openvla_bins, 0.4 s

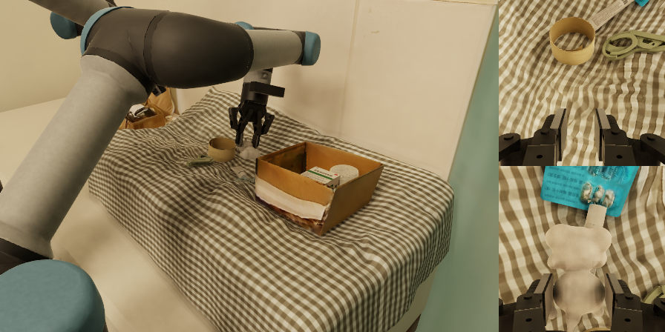R -6 -69 1106, -16 98 10, -88 -10 -47, 38. L -264 -226 1148, 54 81 23, -33 46 -82, 22. Camera 699, 0 -88 -48

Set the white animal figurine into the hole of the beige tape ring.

104 112 141 204 73 148 0 128 128 128 128 128 128 66
